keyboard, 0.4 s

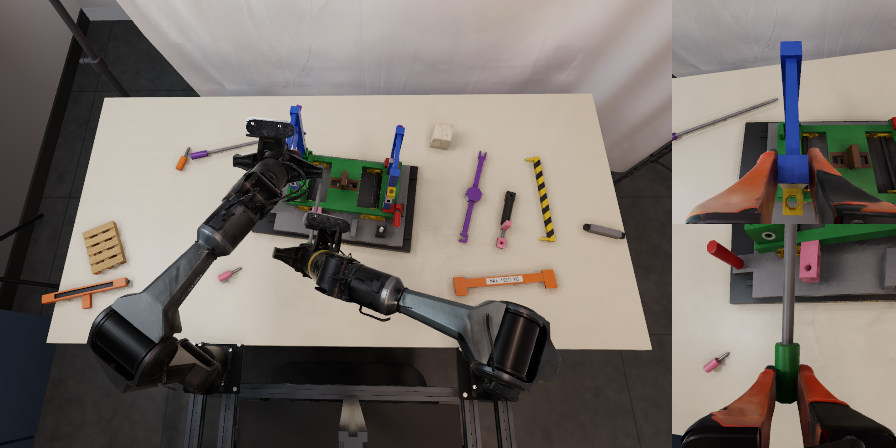R -81 808 216, -29 88 38, 92 36 -12, 16. L -118 707 394, 9 71 70, 99 2 -15, 18. Camera 980, -3 94 33, 100 3 0

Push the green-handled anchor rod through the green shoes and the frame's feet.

R> a40 f62 s17 k4 l1 x16 L> x18
